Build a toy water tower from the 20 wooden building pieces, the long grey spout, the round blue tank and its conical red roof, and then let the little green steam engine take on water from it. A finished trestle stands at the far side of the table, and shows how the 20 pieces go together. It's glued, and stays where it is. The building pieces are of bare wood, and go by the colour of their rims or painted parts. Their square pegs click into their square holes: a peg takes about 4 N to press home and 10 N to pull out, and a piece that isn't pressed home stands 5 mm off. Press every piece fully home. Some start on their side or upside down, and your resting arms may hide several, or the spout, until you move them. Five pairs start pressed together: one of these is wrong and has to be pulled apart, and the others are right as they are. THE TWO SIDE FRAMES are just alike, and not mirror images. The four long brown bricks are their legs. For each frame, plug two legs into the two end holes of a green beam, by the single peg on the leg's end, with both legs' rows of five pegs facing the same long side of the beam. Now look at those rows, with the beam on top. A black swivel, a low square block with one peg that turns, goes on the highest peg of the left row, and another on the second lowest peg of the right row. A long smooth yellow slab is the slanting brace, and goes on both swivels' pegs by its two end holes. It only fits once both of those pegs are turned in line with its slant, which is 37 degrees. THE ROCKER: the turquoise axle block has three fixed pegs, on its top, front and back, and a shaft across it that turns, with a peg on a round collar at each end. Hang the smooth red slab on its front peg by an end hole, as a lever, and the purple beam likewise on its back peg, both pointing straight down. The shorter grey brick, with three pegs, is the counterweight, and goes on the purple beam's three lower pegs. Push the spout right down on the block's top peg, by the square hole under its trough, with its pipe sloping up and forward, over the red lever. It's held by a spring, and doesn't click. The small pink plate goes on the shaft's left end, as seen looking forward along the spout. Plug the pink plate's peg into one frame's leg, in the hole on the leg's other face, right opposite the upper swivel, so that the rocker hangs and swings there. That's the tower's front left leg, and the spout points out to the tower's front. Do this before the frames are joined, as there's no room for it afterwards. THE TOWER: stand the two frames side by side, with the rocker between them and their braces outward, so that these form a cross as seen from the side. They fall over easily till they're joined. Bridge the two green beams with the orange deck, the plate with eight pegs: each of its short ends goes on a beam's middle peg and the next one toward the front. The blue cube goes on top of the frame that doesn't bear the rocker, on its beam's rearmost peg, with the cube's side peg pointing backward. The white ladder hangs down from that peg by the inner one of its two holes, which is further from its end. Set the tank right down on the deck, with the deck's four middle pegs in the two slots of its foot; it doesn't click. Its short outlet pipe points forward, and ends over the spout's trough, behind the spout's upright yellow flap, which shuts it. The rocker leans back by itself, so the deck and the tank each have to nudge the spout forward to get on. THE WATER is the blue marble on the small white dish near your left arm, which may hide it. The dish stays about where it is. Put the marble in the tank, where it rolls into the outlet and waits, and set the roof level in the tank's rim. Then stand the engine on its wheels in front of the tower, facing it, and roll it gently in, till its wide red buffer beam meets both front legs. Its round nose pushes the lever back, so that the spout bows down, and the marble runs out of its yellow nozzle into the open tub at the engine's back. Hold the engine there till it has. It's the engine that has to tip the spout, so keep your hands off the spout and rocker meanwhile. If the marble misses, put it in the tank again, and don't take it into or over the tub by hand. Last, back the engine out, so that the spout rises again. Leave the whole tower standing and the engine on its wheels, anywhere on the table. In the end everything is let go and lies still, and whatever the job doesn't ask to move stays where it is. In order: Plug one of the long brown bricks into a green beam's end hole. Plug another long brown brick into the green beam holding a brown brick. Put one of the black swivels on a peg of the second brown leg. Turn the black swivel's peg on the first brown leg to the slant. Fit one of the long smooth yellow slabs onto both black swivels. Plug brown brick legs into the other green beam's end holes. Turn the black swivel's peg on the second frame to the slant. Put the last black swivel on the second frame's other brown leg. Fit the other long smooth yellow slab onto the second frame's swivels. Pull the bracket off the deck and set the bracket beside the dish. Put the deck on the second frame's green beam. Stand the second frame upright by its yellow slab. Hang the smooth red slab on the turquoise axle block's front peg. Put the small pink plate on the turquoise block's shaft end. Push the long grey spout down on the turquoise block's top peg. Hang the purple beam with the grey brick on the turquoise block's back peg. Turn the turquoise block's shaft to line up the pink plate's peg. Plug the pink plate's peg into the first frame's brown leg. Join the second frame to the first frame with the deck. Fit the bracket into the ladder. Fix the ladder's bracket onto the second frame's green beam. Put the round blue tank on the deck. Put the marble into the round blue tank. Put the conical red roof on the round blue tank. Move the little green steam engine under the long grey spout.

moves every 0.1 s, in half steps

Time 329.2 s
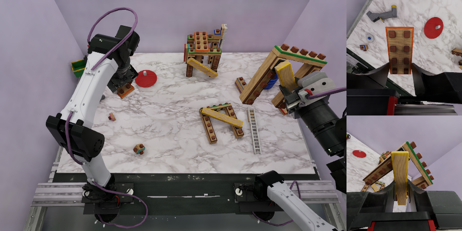C561 R576601335469501595579445526031 L451652367465587535570499572063

R506380487543502497490
R507382486543502497490
R507382486542502499490
R513388487540506500490
R514394493538506501490
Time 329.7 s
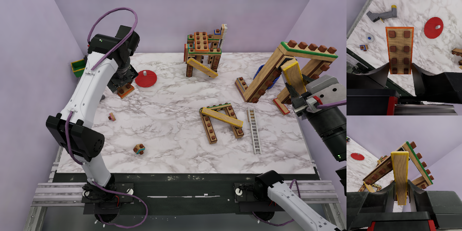C561 R576595331465494594576440524031 L451652367465587535570499571063

R512398493537504503490
R512400493536504504490
R507398493537502503490
R501398488537500503490
R500402493535500502490
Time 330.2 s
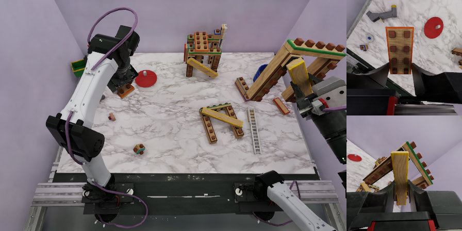C561 R577592330466490593576438521031 L451652367465587535570499571063

R503406495534502503490
R510412499530506505490
R515414503530510505490
R513416502529508507490
R513416502527508506490
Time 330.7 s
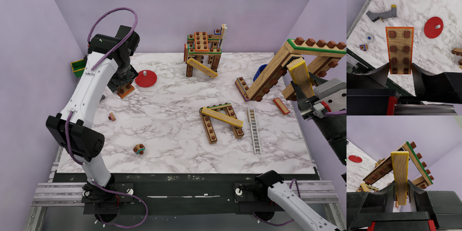C561 R577590329465487593575437520031 L451652367466587535570499571063

R508422503527506506490
R503438507521504504490
R501462510515502503490
R497480508508500503490
R496488502505498503490
